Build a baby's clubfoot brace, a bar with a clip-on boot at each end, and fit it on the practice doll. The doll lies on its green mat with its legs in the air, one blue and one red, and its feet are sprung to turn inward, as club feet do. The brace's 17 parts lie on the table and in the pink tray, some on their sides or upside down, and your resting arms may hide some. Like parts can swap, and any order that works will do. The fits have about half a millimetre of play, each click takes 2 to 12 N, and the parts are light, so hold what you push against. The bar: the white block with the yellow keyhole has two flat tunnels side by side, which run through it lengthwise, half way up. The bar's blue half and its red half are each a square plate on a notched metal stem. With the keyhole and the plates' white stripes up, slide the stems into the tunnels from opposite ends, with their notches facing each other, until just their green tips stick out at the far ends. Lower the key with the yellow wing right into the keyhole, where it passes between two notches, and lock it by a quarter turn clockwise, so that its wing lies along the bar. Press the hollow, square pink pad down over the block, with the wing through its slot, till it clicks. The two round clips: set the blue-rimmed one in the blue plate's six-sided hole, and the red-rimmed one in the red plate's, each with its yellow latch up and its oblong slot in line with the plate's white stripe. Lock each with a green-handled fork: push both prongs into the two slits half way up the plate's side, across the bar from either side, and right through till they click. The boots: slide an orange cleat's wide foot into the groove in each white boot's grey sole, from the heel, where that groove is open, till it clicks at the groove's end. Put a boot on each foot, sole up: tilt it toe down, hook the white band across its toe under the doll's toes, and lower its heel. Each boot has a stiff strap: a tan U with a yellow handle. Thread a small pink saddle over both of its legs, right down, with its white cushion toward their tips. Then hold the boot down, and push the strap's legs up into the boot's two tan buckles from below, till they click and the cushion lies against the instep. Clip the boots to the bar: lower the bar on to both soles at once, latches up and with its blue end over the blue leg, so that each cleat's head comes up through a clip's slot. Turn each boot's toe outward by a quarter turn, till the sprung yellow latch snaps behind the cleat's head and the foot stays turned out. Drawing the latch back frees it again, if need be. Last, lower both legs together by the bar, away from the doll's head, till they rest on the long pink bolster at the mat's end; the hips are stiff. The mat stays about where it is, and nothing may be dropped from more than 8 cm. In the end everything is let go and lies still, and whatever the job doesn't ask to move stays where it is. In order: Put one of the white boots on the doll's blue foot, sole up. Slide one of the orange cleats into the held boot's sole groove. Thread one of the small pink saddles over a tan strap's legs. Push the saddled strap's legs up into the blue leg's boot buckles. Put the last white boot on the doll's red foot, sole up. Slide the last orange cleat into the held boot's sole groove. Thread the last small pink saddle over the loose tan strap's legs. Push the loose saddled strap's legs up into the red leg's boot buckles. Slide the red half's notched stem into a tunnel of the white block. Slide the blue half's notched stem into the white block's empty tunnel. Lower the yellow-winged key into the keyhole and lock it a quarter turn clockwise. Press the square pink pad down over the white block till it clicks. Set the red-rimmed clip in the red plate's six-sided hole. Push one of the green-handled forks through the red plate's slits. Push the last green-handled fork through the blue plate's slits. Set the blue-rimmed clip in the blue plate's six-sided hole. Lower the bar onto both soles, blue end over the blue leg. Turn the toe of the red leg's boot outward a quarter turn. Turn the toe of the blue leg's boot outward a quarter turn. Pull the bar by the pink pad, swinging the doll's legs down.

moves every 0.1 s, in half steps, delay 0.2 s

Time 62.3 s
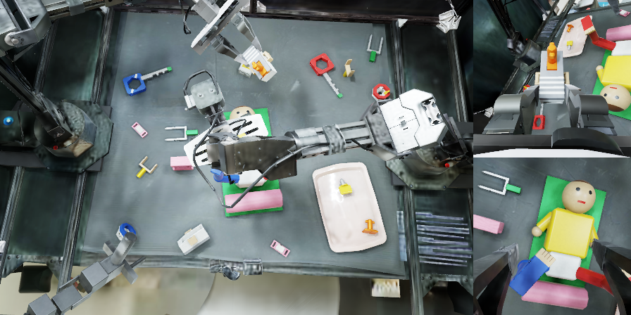C574 R494673311493587549593488535069 L512665351574553457432561458031

R522486433495516517500 L491502475500522511490
R517488455497506507500 L487510473497524514490
R514490482 L482518469493528519490
R511490500 L476526467491532522490
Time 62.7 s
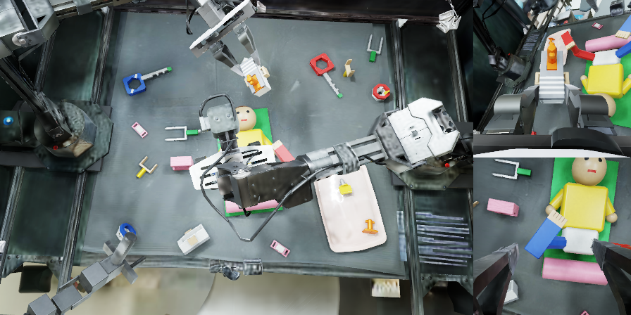C574 R495673299488587548597499526069 L510666343562557446422555470031

R509490499 L472526468491532524490
R509490499 L470524471489530523490
R509490499 L470520473489530523490
R509488499 L472516474487530523490
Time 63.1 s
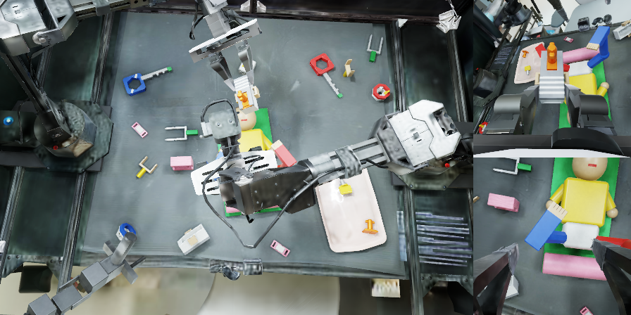C574 R496673298488587548597499526069 L505671336541560431411541483031

R509490499 L475512475487530523490
R506490500 L480506473484530524490
R508490501 L485502473484530524490
R506488500 L491498469483532521490
